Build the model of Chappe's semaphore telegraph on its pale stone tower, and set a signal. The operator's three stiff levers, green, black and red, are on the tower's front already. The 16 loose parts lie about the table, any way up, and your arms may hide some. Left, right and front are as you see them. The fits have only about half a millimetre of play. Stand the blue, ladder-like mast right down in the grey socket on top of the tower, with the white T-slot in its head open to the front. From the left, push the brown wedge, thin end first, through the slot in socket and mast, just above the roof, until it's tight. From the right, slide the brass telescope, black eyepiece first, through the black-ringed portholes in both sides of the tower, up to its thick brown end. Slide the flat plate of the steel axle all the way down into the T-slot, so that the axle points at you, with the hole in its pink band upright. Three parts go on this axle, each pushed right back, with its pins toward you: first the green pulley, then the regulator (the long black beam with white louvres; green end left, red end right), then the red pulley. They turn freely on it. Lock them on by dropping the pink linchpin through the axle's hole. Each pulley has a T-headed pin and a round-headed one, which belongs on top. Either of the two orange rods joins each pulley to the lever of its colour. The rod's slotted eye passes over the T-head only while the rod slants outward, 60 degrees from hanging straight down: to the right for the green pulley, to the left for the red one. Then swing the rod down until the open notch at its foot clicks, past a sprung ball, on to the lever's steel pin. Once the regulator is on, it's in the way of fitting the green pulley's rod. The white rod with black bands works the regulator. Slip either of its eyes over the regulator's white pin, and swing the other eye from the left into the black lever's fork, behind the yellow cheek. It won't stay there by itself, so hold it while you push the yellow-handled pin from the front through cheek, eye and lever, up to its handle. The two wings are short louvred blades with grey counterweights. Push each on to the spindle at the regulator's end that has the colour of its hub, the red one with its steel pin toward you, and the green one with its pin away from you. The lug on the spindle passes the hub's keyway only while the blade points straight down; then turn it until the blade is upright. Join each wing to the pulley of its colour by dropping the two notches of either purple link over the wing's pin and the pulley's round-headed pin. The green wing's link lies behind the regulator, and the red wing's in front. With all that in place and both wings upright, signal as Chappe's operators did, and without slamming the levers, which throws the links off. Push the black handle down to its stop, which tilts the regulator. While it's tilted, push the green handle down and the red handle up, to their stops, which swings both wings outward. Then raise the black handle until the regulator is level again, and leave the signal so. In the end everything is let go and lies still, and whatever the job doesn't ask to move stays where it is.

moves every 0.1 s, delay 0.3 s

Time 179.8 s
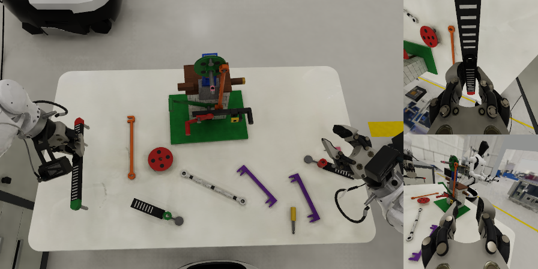C567 R572663316427481565568477569039e646623220 L417693317534594490408531476025e412599256

R473503491508494499500 L530489493498497491490
R465504488509492499500 L536486492498497489490
R479503493505495500500 L523490496499498493490
R479503493505495500500 L524491496499498493490
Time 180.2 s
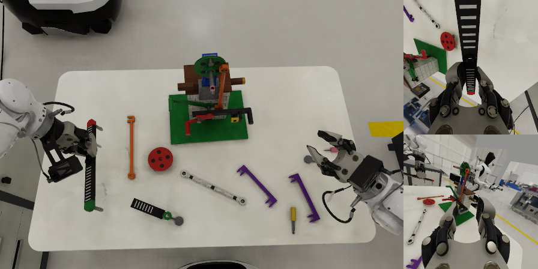C567 R562663313421475556562469572039e644627225 L428688315545588488413541471025e411597254

R472504490508494499500 L531489494498497491490
R465504487509492499500e490519513 L537487491497498490490
R479503492505495499500e494514506 L524491495499499494490
R479501494505496500500 L524491495499498493490e492502494
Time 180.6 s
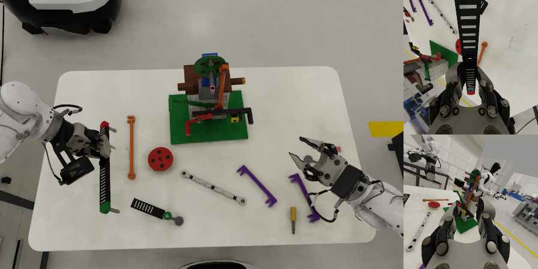C567 R551664309417470546555461574039e641632231 L438684312556582488420549467025e409595252

R471502491508495499500 L530489494498497491490e490503493
R464503488509493499500 L537488491498497490490
R479503493505495500500 L525493494498498493490
R479501494506495500500 L524492494498498493490
